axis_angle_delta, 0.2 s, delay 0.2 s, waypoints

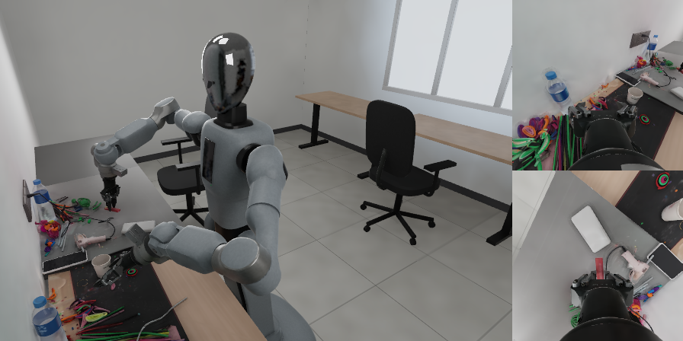R 342 -540 107, 8 -12 -99, 84 54 0, 21. L 486 -30 157, 60 -56 -57, -69 -72 -2, 90. Camera 549 940 927, -52 -74 -42, -82 57 0

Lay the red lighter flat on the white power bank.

right position: -7.2 7.0 -1.3; rotation: 0.02 0.01 1.00 27.8; gripper: 0.0
left position: 0.9 5.5 1.7; rotation: -0.45 -0.28 0.85 6.4; gripper: 9.0
